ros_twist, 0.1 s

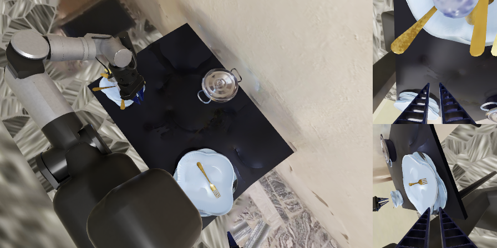R 172 -269 130, 36 66 -65, -31 -58 -76, 18. L 224 386 140, -9 -29 -95, 93 33 -19, 19. Camera 164 -13 1098, 15 19 -97, 78 -62 0

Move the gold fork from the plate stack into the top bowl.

right_twist: {linear: {x: 0.000, y: 0.000, z: 0.000}, angular: {x: 0.00, y: 0.00, z: 0.00}}
right_gripper: {position: 0.018}
left_twist: {linear: {x: 0.006, y: -0.140, z: -0.011}, angular: {x: 0.06, y: -0.06, z: -0.16}}
left_gripper: {position: 0.024}
